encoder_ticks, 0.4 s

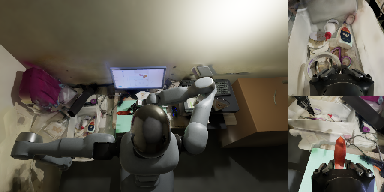R joints 23 66 -90 109 66 -20 -4, 339 142 216, 4 67 -74, 99 8 13, 28. L joints 60 11 72 -102 -83 -41 -2, 158 527 73, 61 -7 -79, -11 -99 1, 10. Camera -149 26 1406, 47 -2 -88, -4 -100 0
2309,2800,1019,3293,2801,1825,2008,28,2735,2172,2869,888,1101,1579,2030,10

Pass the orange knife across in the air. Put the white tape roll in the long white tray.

2309,2800,1019,3292,2802,1825,2009,13,2735,2156,2870,904,1101,1573,2026,0
